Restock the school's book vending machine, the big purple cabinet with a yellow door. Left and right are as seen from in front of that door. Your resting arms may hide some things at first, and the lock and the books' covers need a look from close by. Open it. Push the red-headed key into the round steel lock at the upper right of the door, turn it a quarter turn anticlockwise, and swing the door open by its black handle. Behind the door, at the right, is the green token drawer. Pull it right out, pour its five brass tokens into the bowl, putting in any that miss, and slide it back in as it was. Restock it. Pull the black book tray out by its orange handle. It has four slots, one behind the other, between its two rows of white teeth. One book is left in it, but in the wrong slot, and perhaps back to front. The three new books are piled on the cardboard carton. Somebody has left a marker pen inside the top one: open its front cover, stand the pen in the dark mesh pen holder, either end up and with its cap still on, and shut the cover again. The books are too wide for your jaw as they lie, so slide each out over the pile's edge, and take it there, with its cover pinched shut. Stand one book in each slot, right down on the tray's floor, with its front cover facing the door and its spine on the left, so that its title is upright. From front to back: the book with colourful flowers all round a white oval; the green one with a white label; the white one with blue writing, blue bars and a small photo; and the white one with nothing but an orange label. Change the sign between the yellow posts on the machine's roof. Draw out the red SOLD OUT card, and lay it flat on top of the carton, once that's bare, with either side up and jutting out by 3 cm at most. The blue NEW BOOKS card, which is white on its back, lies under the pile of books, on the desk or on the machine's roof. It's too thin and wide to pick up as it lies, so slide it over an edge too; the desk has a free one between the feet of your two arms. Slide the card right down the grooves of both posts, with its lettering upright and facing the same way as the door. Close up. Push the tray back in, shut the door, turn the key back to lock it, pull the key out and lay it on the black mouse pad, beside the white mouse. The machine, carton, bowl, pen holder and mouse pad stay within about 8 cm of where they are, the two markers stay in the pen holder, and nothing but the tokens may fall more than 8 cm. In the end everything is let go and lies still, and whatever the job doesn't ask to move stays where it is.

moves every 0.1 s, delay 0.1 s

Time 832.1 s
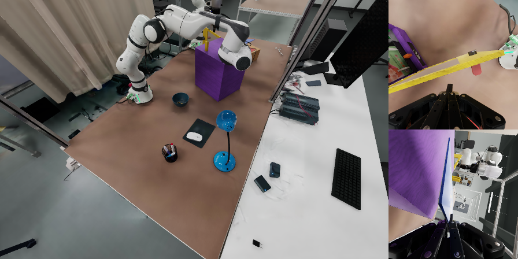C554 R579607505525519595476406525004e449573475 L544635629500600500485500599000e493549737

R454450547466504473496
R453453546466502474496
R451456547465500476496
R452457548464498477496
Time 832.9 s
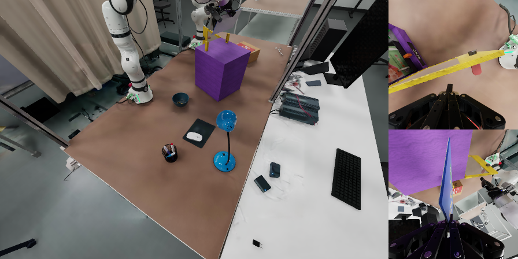C554 R556576538545562565440468573004e407546489 L544635629500600500485500599000e493549737

R467491518478501487496
R476503508481502489496
R488515499488503493496
R495522494493503496496
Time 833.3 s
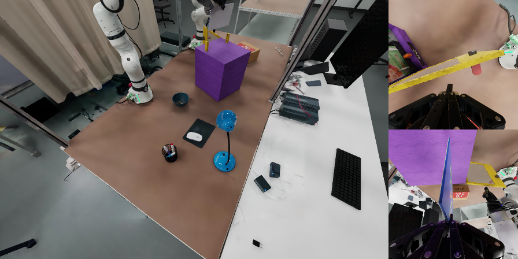C554 R546572547553569549436495576004e395543489 L544635629500600500485500599000e493549737

R500523492497503498496
R502521491499503499496
R502512493
R501504495
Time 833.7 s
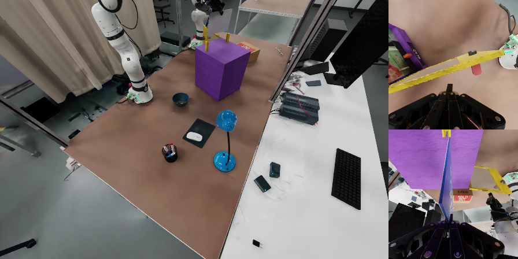C554 R545579546555570546437500578004e393543489 L544635629500600500485500599000e493549737

R501498496
R501495496
R501495496
R501497496
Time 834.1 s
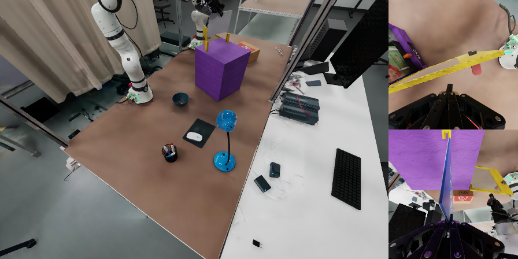C554 R545580546556569545437500578004e392543489 L544635629500600500485500599000e493549737

R501499497
R502500497
R501501498
hold
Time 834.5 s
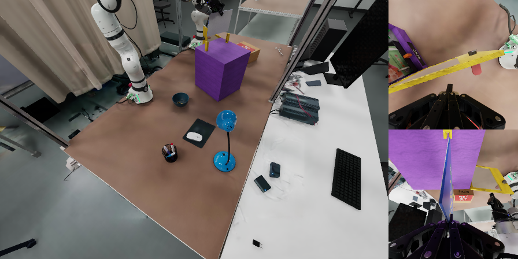C554 R545579545557569545438500578004e392543488 L544635629500600500485500599000e493549737

hold
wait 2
R501502501499500500496
R502504500
R502506501498500500496
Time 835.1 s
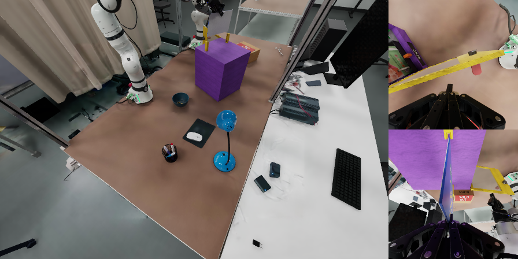C554 R545579545557569545437501578004e392543488 L544635629500600500485500599000e493549737

R502508501497501500496
R503508501
R503507502
R503505503
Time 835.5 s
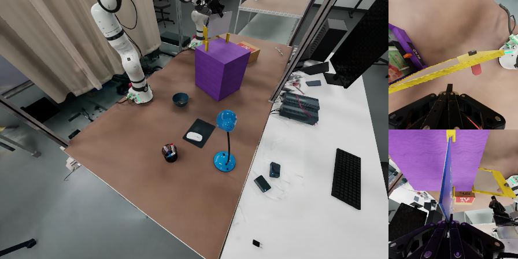C554 R545581545557570543437503578004e392543488 L544635629500600500485500599000e493549737

R503503503
R503502503
R503501503
R503501502
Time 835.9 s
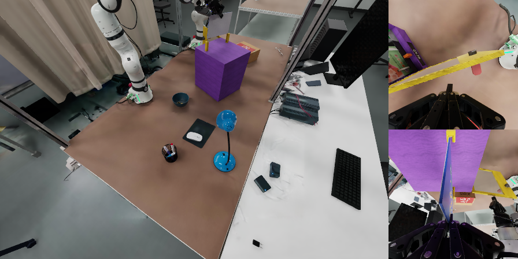C554 R545582545557570543437504578004e392543488 L544635629500600500485500599000e493549737

R503501501
R503500500
R502500499
R502499499
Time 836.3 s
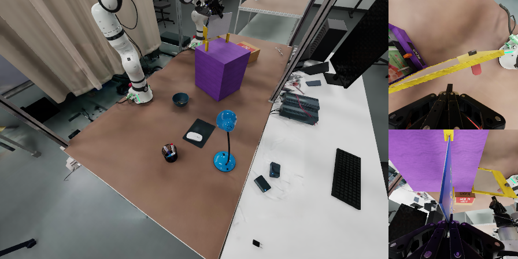C554 R545583546557570543438503578004e392543488 L544635629500600500485500599000e493549737

R502498499
R501498499
R501498500
hold
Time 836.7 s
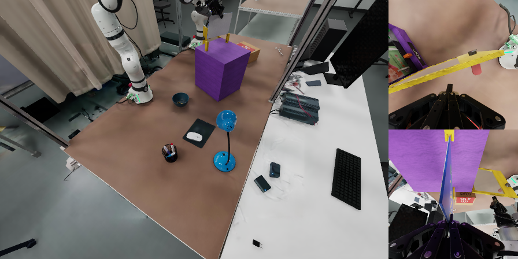C554 R545583545557570542438503579004e393543489 L544635629500600500485500599000e493549737

hold
hold
hold
hold
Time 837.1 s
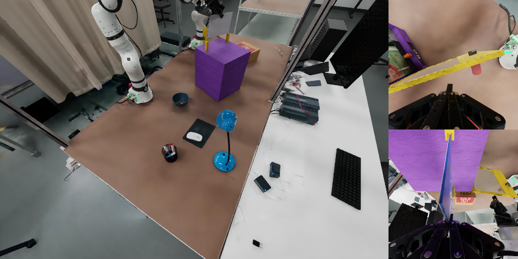C554 R546582545557570542438503579004e393543489 L544635629500600500485500599000e493549737

hold
R500503500
R499504500
R499506500
R499507500
R498507500
R498507500
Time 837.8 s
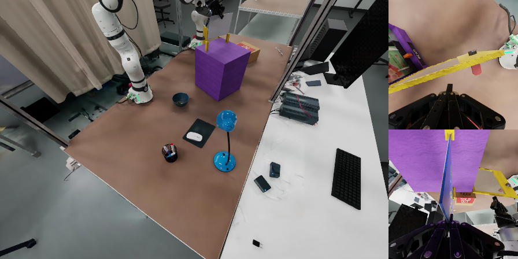C554 R546583546557571542438503579004e393543489 L544635629500600500485500599000e493549737

R498506499
R497505499
R497503499
R497503499
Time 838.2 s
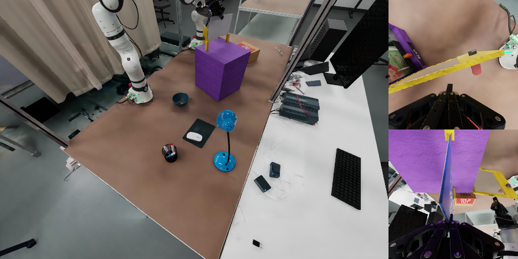C554 R546584546557571542438503579004e394543489 L544635629500600500485500599000e493549737

R497503499
R497503499
R497503499
R497502499
R497501499
R497499499
R497498499
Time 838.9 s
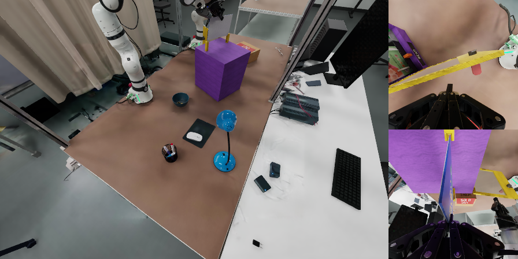C554 R546585546557571542439503579004e394543489 L544635629500600500485500599000e493549737

R497498499
R498498500
hold
hold
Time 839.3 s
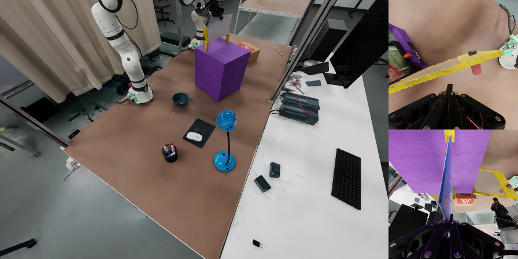C554 R546585545557570542438503579004e393543489 L544635629500600500485500599000e493549737

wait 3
R501502502
R502502503
R504503503
R505503504
R505504504
R504505503500500499496
R503506502501500498496
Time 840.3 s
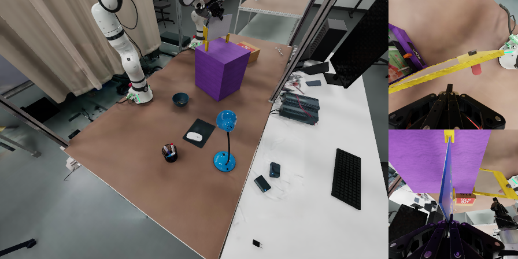C554 R546585545557570542438503579004e393543489 L544635629500600500485500599000e493549737

R502506502501500497496
R501506501502500497496
R500505500502500497496
R499502500
